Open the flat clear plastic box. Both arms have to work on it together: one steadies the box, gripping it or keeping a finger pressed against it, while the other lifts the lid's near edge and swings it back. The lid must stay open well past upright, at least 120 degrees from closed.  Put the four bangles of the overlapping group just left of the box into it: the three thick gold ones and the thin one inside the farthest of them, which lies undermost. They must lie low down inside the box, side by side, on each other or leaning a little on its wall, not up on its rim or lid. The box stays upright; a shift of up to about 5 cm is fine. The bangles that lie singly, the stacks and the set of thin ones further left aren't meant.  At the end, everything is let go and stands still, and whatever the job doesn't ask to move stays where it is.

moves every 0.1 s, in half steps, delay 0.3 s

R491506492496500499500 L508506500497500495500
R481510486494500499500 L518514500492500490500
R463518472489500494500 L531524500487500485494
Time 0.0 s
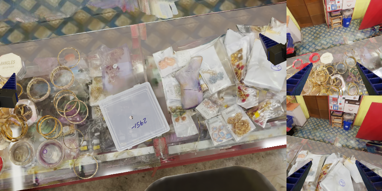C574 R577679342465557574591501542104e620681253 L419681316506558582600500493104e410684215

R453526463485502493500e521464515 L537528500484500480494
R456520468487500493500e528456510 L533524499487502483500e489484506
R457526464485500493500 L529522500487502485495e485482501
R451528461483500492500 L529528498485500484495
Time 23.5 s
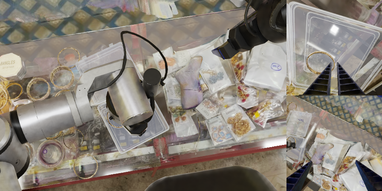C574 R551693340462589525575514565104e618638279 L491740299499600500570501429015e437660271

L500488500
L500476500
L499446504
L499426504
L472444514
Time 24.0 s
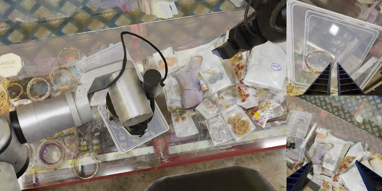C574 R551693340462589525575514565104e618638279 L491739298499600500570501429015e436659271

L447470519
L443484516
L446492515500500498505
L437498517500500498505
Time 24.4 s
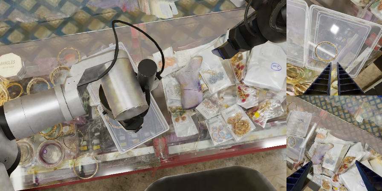C574 R551693340462589525575514565104e618638279 L486729300499600500570501429015e433653271

L433500518e463482480
L435504517e467486481
L439506515
L450508512
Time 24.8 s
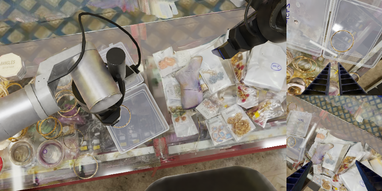C574 R551693340462589525575514565104e618638279 L473728303500600500570501428019e424651266

L461504512
L472510506
L483514502
L488516499
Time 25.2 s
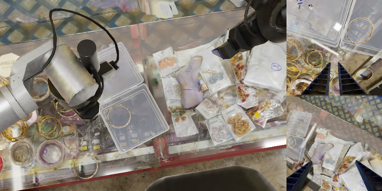C574 R551693340462589525575514565104e618638279 L461729306499600501570501428019e419649262

L488514499
L490510500
L490508500
L490508500
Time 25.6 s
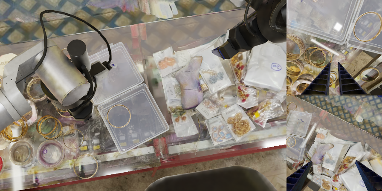C574 R551693340462589525575514565104e618638279 L458732306500600501570501429019e417650261

L492508500
L492508500
L494506501
L496502501
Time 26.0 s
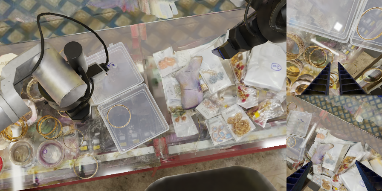C574 R551693340462589525575514565104e618638279 L456734306500600501570501429019e416651260

hold
hold
hold
L498510500
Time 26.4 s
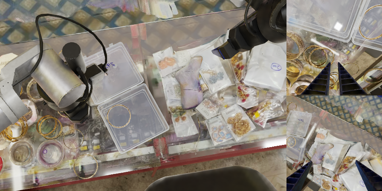C574 R551693340462589525575514565104e618638279 L455734306500600501570501429019e416651260

L498518500
L498516498
L502512498
L502512498
L500512498
L500512500
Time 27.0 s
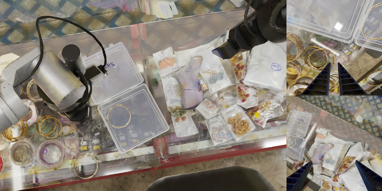C574 R551693340462589525575514565104e618638279 L455737306500600501570501429019e416652259

L502510500
L502510498
L500508500
L500506498498500500481
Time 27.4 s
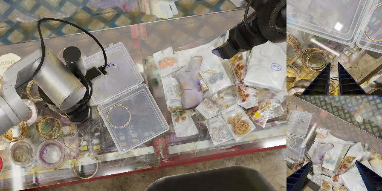C574 R551693340462589525575514565104e618638279 L455739306500600501570501429019e416654259

L500504500500500500481
L502502498500500500494
hold
hold
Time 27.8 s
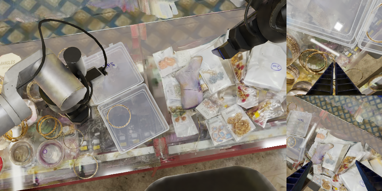C574 R551693340462589525575514565104e618638279 L455741306500600500570501429005e417654259

hold
L502488498
L502474498
L503442503
L507420504
L536440502
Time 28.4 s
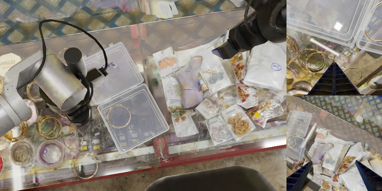C574 R551693340462589525575514565104e618638279 L455740305499600500570500429003e417653260

L562468495
L570482491
L565488492
L570494491
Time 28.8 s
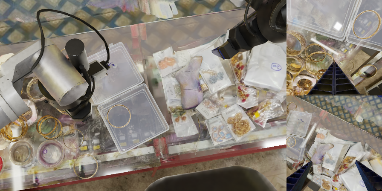C574 R551693340462589525575514565104e618638279 L460728305499600500571501430003e417649261

L570498489
L546498494
L546498494
L559498492
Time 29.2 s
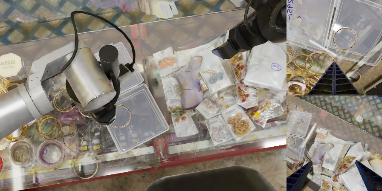C574 R551693340462589525575514565104e618638279 L474727302500600500571500429003e424650266

L572496491
L546496496
L544498495
L557500494
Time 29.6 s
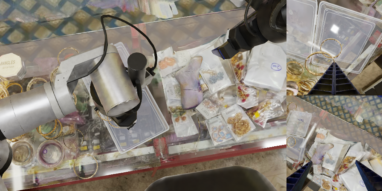C574 R551693340462589525575514565104e618638279 L486727300500600500571500429003e432651271

L572498491
L546498496e542486515
L533516497e533492509
L531530499
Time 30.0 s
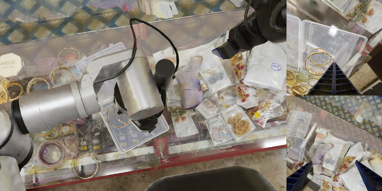C574 R551693340462589525575514565104e618638279 L498727298500600500570500429003e441652274

L532530495
L519518498
L506520499
L500524502
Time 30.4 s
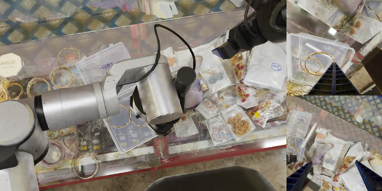C574 R551693340462589525575514565104e618638279 L506731297500600500570501429003e448653276

L500522500
L500518500
L500514500
L500512500
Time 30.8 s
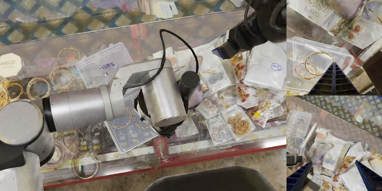C574 R551693340462589525575514565104e618638279 L508735297500600501570501429003e451655276

L500510502
L500512502
L500512500
L500508500500500500514
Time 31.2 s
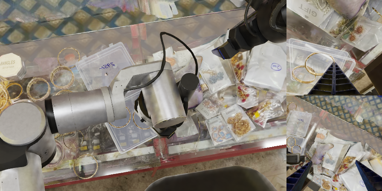C574 R551693340462589525575514565104e618638279 L508738297500600500570501429003e451657276

L500502500500500500513
L500502500500500500508
hold
hold
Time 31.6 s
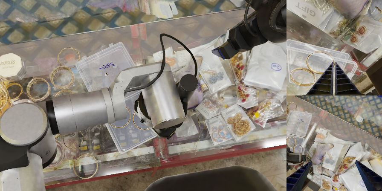C574 R551693340462589525575514565104e618638279 L508740297500600501570501429010e451657276

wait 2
L500488500
L500476500
L500448502
L499426504
L473442513
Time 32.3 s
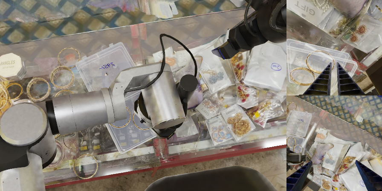C574 R551693340462589525575514565104e618638279 L508739297499600500570501429014e451657276

L445468519
L446484515
L448492513
L437496515
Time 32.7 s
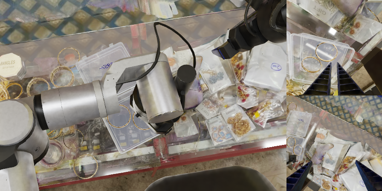C574 R551693340462589525575514565104e618638279 L504729299500600501570501429014e447651276

L433500516
L435500515498500500505
L435498517498500500505
L434498521
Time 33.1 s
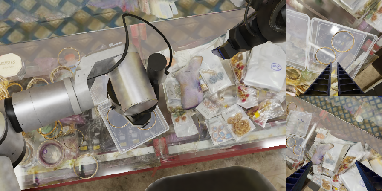C574 R551693340462589525575514565104e618638279 L491727302499600501570501429014e437650273

L433500518
L433500518
L435498519
L437502517
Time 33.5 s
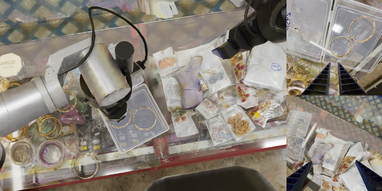C574 R551693340462589525575514565104e618638279 L477728305499600500570501428019e429648269

L442506514
L450506512
L461502510
L472508504
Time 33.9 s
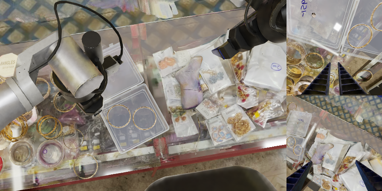C574 R551693340462589525575514565104e618638279 L463728309499600500570501428019e422648265

L484514501
L486516499
L488512499
L490510500
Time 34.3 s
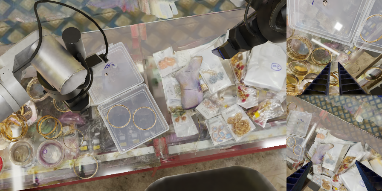C574 R551693340462589525575514565104e618638279 L456730310499600500570500429019e419648263

L490508500
L490508500
L490508500
L490508498
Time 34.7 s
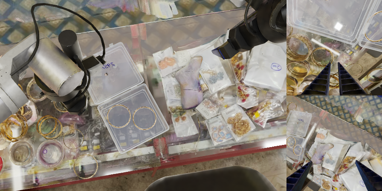C574 R551693340462589525575514565104e618638279 L454733310500600500570500429019e418649262

L492504498
hold
Le498510498
Le498510498
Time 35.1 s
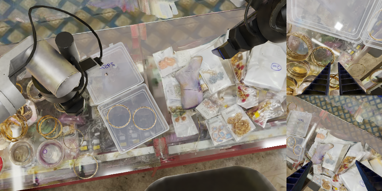C574 R551693340462589525575514565104e618638279 L452735310500600500570500429019e417650261

hold
hold
hold
hold
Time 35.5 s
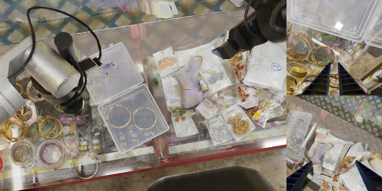C574 R551693340462589525575514565104e618638279 L452735310499600500570500429019e417651261

hold
L502510500
L502520500
L500516500
L496514499
L498514500
L498516498
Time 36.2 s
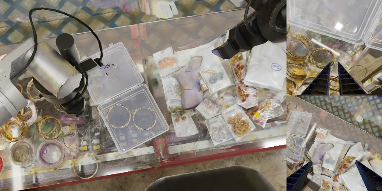C574 R551693340462589525575514565104e618638279 L452737310500600500570500429019e418652261

L500514500
L498512500
L498510500
L498510500
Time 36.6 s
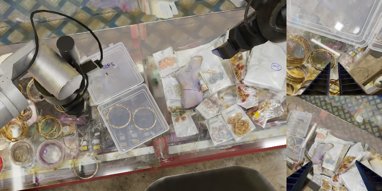C574 R551693340462589525575514565104e618638279 L452739310500600500570500429019e418653261

L500508498500500500482
L498504498500500500482
L498502500500500500494
hold
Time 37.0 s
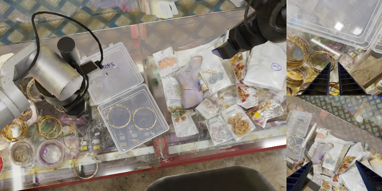C574 R551693340462589525575514565104e618638279 L452741310500600500570500429013e418654261

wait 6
L498492500
L498480500
L500450500
L505426503
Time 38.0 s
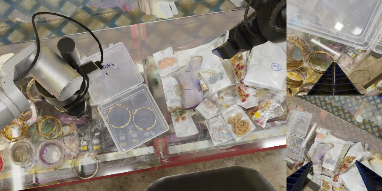C574 R551693340462589525575514565104e618638279 L452741310500600500570500429004e418654261

L530436494
L553456483
L547472483
L550484484
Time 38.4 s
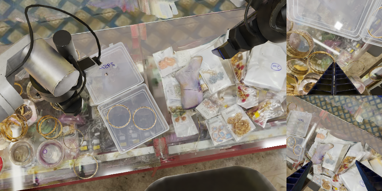C574 R551693340462589525575514565104e618638279 L453731309499600499571500429004e417650261

L562494479
L569498474
L565498473
L565498473
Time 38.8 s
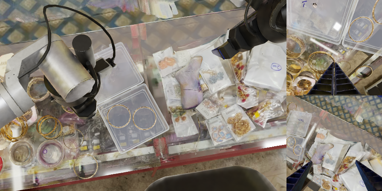C574 R551693340462589525575514565104e618638279 L463727305500600500571500430004e419648263

L565498473
L565498473
L565498473
L565498475
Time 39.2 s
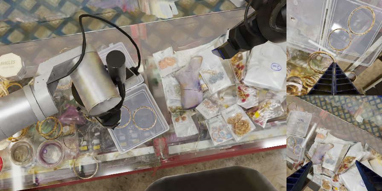C574 R551693340462589525575514565104e618638279 L477727300500600500571500429004e425650267

L554514479
L538528486
L527528487
L516520491
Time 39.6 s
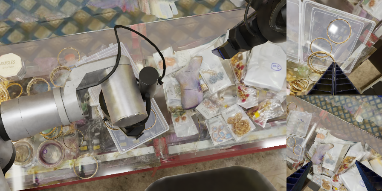C574 R551693340462589525575514565104e618638279 L490728294500600500570500429004e433652271

L507520495
L500522498
L500520498e504500501
L500516500e504498501
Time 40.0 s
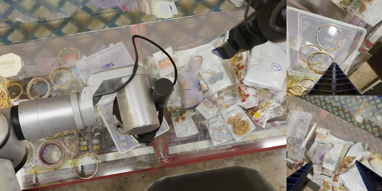C574 R551693340462589525575514565104e618638279 L496732292500600500570500429004e438655272

L500510502
L500510502
L500510500
L500510498
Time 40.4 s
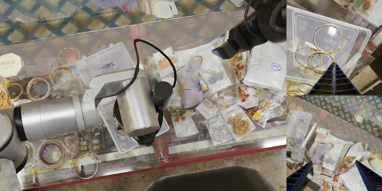C574 R551693340462589525575514565104e618638279 L496736292500600500570500429004e438656272

L500508500
L500506500500500500514
L500504500500500500512
L500502498500500500508
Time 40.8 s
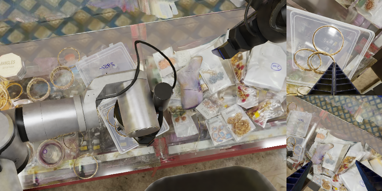C574 R551693340462589525575514565104e618638279 L496738292500600500570500429004e438657272

hold
hold
hold
L500490500
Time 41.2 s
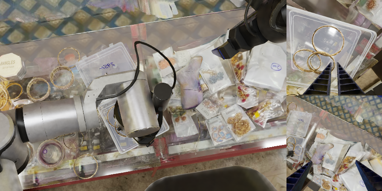C574 R551693340462589525575514565104e618638279 L496739292500600500570500429015e438657272

L500480500
L502454502
L502434502
L491424502502500500505
L480422500502500500505
L459424493502502500519
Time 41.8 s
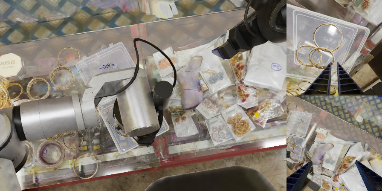C574 R551693340462589525575514565104e618638279 L495733292499600499570500429015e437654272

L441426489502502500517
L441438489502500500521
L449446489502500498513e451448471
L465462492500502498510e466452478
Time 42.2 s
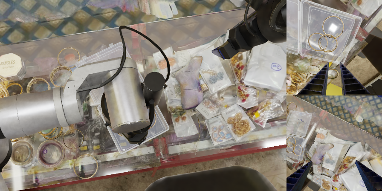C574 R551693340462589525575514565104e618638279 L489718290499600499570500429031e431645271

L478476497502502500505
L492490498
L498496500
hold
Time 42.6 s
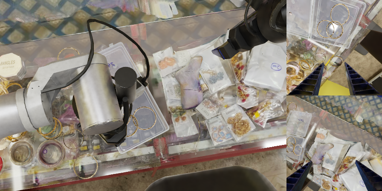C574 R551693340462589525575514565104e618638279 L479709288500600500570500429051e422637266

hold
hold
hold
hold
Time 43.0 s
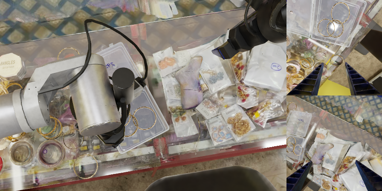C574 R551693340462589525575514565104e618638279 L479708288500600500570500429052e422636265

hold
hold
hold
hold
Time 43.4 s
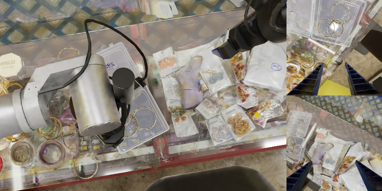C574 R551693340462589525575514565104e618638279 L479708288499600500570501429052e422636265

hold
hold
hold
hold
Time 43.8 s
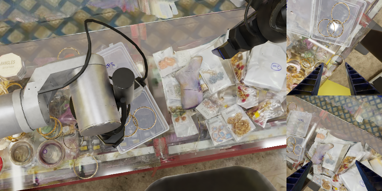C574 R551693340462589525575514565104e618638279 L479708288499600500570501428052e422636265

hold
hold
hold
hold
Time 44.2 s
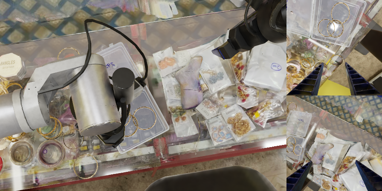C574 R551693340462589525575514565104e618638279 L479708288499600500570501428052e422636265

done
